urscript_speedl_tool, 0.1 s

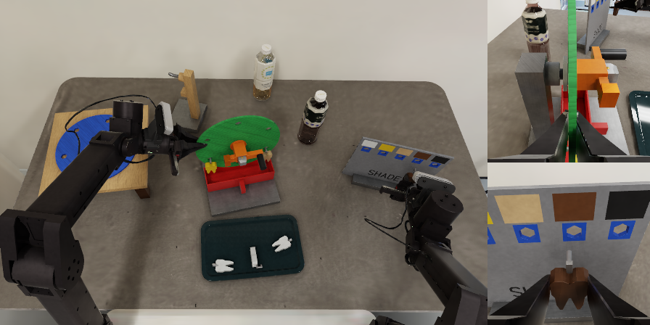R 442 736 374, 25 39 88, 96 4 -29, 30. L -93 665 430, 90 38 21, 23 0 -97, 5. Camera 873, 1 87 50, 100 -1 0

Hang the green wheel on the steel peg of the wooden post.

speedl(in_tool([0.000, 0.000, 0.000, 0.00, 0.00, 0.00]), a=5) # right
rq_move(203) # right
speedl(in_tool([0.000, 0.000, 0.000, 0.00, 0.00, 0.00]), a=5) # left
rq_move(255) # left
